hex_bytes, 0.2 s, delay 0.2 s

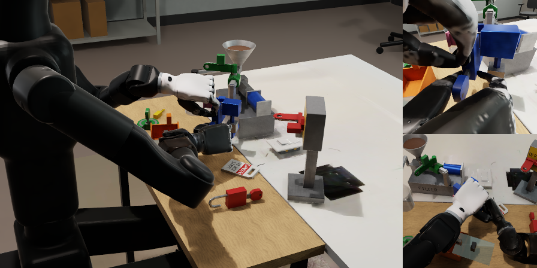R 42 670 1283, 1 23 97, 100 5 -2, 22, tips 14 89 169, 14 129 188, 6 91 124, -9 97 116, -31 110 118. L 34 628 1247, 54 84 10, 82 -50 -27, 0, tips -10 105 160, -12 135 165, -3 111 116, 11 112 111, 34 113 109. Camera 768, 0 48 88, 100 0 0

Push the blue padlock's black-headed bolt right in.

800800800800800800FFF80080080080080080080080080080080080080080080083C7FF8098008007F8FFF800800800800800800800800800800800800800800800
